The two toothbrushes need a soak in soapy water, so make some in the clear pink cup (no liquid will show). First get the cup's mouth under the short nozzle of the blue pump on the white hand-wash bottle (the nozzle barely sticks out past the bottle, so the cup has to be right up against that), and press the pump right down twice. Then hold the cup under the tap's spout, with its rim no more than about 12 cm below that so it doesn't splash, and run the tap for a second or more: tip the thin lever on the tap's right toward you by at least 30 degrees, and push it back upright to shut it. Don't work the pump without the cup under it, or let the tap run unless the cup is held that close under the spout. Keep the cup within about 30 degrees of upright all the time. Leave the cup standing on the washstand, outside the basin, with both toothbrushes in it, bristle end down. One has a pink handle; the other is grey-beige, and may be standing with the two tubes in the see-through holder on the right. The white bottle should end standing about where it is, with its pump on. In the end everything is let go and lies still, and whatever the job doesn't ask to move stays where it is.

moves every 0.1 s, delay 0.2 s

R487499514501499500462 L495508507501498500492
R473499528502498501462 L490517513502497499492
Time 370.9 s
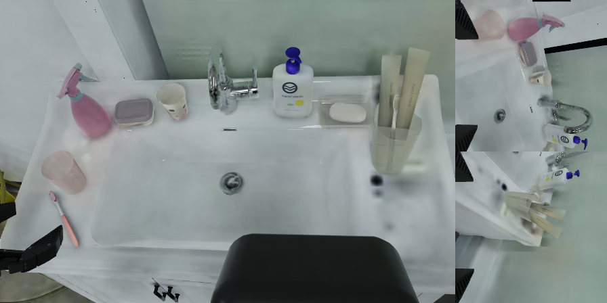C557 R615661313471557577594500535108e595676219 L395665328535557574590501457108e401670219

R459498541504494501466 L487523516502496498493
R454497548505493502480e510506531 L486524518503495498500
R450496550506492503495e507508536 L486524518504494498500
R449496548506490503500 L486525518504493497500
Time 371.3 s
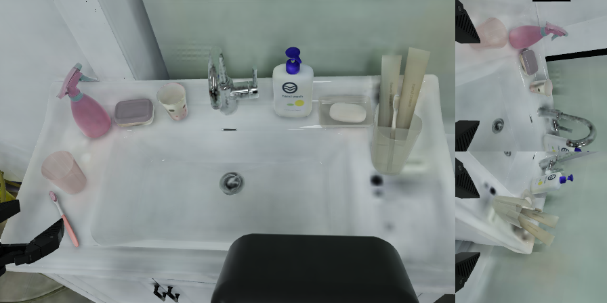C557 R602661328467553578592501538070e596679227 L389672335531554578593502462100e404673220

R448496550507489503500 L486525518504493497500
R447497550507489504500 L486525518504493497500
R447497549507488504500 L486524518505492497500
R447497549508488504500 L486524518505492498500
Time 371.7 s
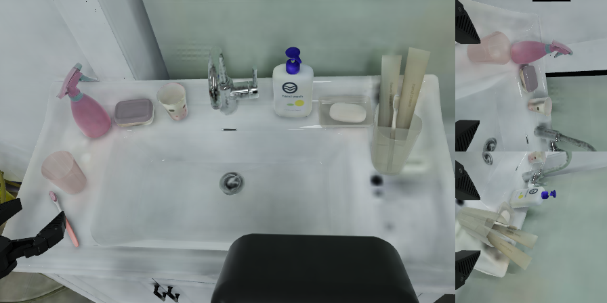C557 R582660347456544578587500549070e595682241 L382682342523548584596502472100e410678222

R448498549504491502500 L487525519505493498500e510508505
R449499549499494500500 L488525520505493497500e508506506
R450496549498495498500 L489527519504493497500
R450495550498495498500 L491527520504493497500
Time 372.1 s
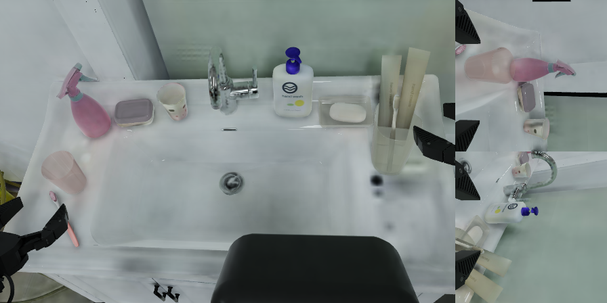C557 R562660366446539574581500559070e590683258 L376691349514541590599502483100e415682226

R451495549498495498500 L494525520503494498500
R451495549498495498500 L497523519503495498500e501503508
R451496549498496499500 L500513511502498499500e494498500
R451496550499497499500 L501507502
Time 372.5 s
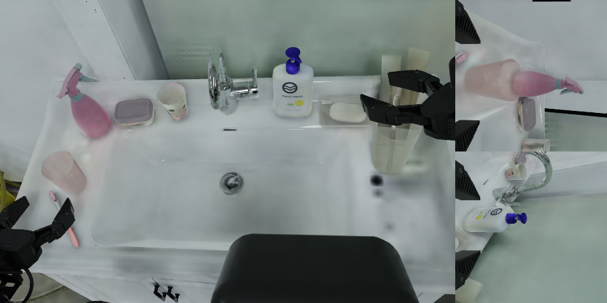C557 R545659383443543570578500563070e587679277 L372699356507536593600501492100e418685229

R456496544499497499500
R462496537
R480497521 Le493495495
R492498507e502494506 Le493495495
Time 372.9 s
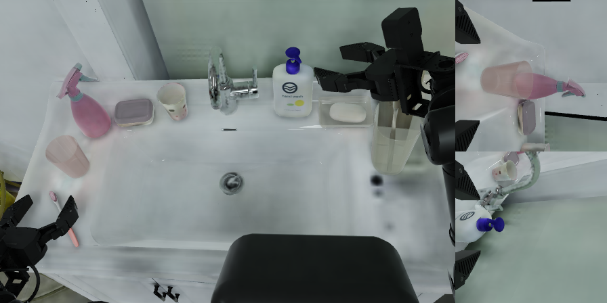C557 R526659401441545567575501566070e578673293 L372702358507536593600500493100e417685229

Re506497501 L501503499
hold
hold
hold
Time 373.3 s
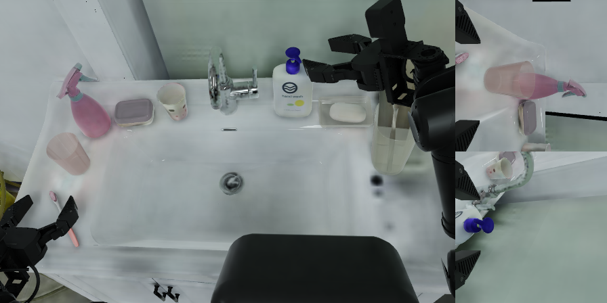C557 R523658404441545567575501566070e576671297 L372702358507536593600500492100e415684228

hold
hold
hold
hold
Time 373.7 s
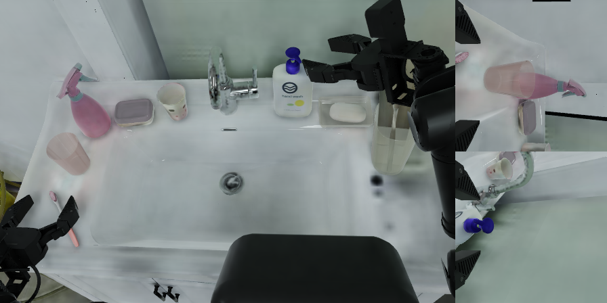C557 R523658404441545567575500566070e576671297 L372702358507536593600500493100e415684229

L501503515
L502506530
L504508542
L504510547
L505511544e488502535
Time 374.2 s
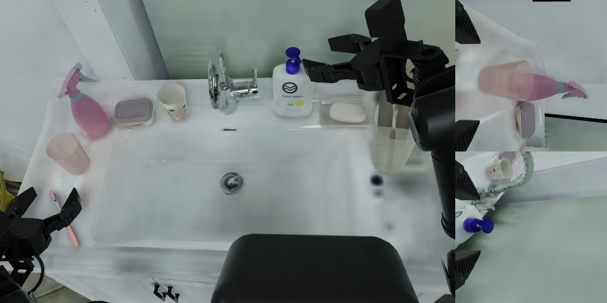C557 R523658405441545567575500566070e576671297 L372704365507536593600501493100e413684234

L505510540e491501532
L504511531500500499488
L504508526500500499488
L503507520500500500490
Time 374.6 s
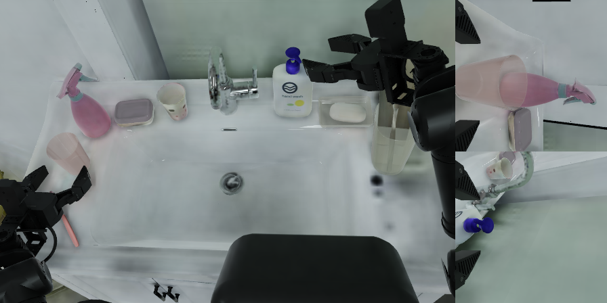C557 R523658404441545567575500566070e576671297 L373709383507536593600500493098e408686247

L502505518
L501503510500500500461
L500500504500500500462
L500499500500500500469
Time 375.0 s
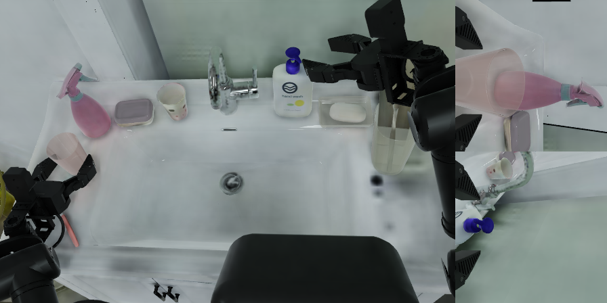C557 R523658404441545567575500566070e576671297 L374711390507536593600500493082e408686253

L500499500500500500481
L500499500500500500481
L500499500500500500481
L511486498500502500490
L523473495500504500490
L542470494501507501490
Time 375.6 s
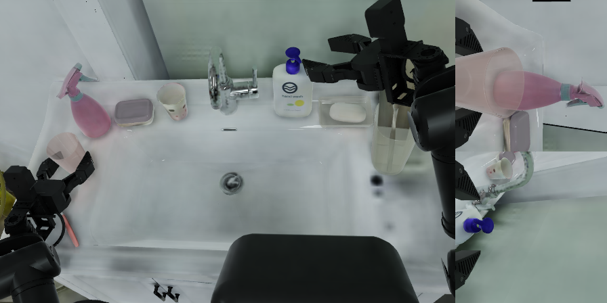C557 R523658404441545567575500566070e576671297 L375710389508537593600499492070e408686253

L556476492501508500490
L566485492500508499490
L568489493500508500490
L570493493500509500490
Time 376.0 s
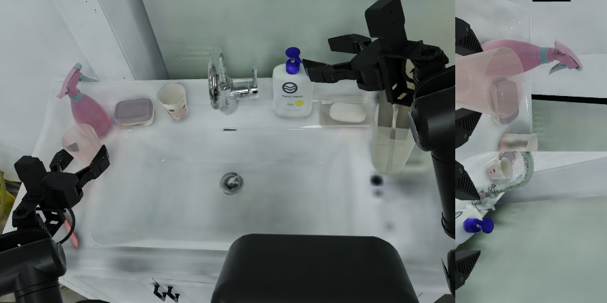C557 R523658404441545567575500566070e576671297 L395700388517536592598500482070e410687249

L570495493500509500490
L570496493500509500490
L570497493501509500490
L570498494501508500490
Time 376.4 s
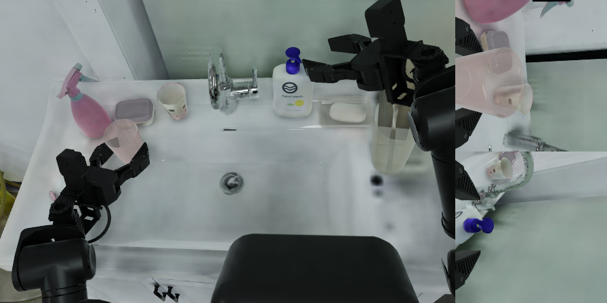C557 R523658404441545567575500566070e576671297 L419698386526536589596500472070e414688246

L570499494500508499490
L572497495500508499490e503502508
L570497496500508500490e502502512
L572498496500508500490
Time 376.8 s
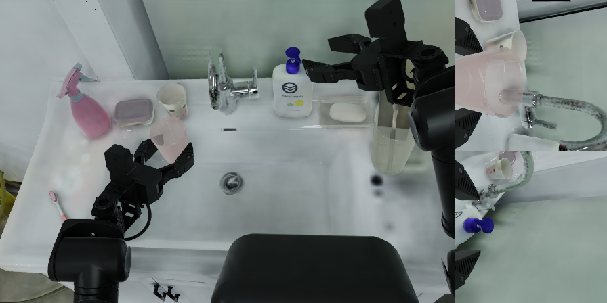C557 R523658404441545567575500566070e576671297 L450698385536536586592500461070e419690248

L571497498500508499490
L572496498500508499490
L569496501501506500490
L570496503500505499490e518503530
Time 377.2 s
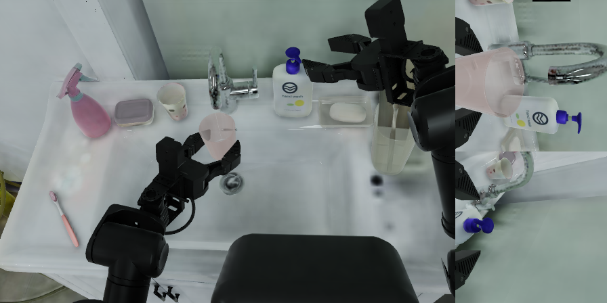C557 R523658404441545567575500566070e576671297 L477697385545537582588500452070e423692255

L569496506499505499490e519502534
L559493514495504500490
L551489521491502499490
L543484526491501498490
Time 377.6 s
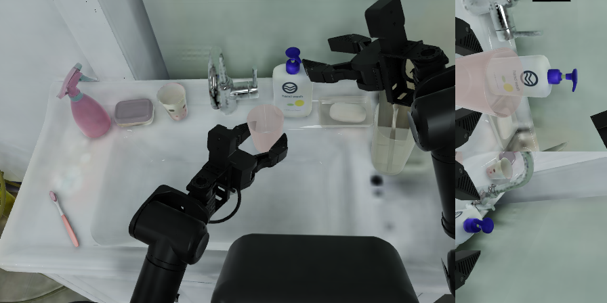C557 R523658404441545567575500566070e576671297 L503697389549540577585498447070e432692268

L540485525491501498490e531485550
L523491515495500499490e514489532
L507494507
hold
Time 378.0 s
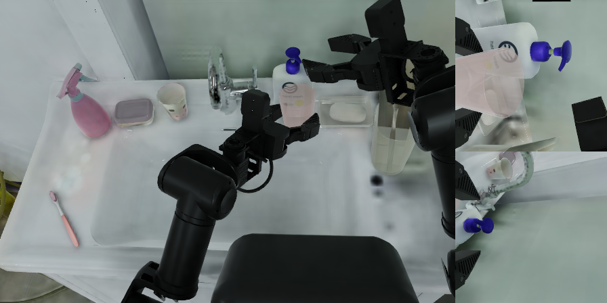C557 R523658404441545567575500566070e576671297 L516693397551547572584490447070e443690283

hold
hold
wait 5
R492500510500500500460 L502498503496500500490
R484500520500500500460 L504496507492500500490
